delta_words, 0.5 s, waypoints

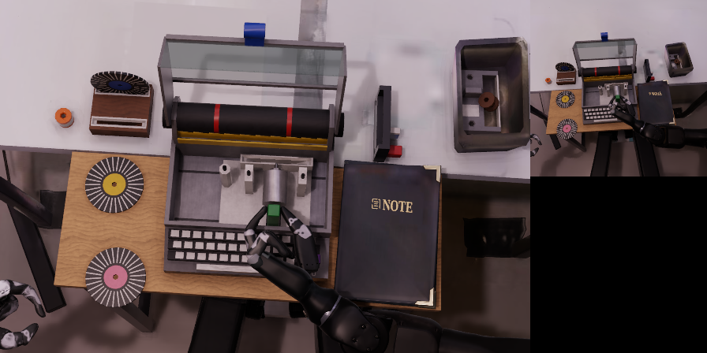R 13 1159 294, -5 25 97, -100 -9 -2, 18, tips -28 94 160, -33 136 174, -34 100 113, -51 109 108, -69 116 101. L -333 1224 144, 88 29 -38, 29 32 90, 16, tips -11 113 151, -9 160 146, 8 124 97, 22 122 94, 44 125 93. Camera 1267, 0 96 28, 100 0 0

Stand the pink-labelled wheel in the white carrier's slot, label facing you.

R right 0 tipaway 0 close 18t500500500i500500500m500500500 L right 11 down 5 near 9 tipnear 17 ccw 18 tipright 9 open 6t500501500i500499500
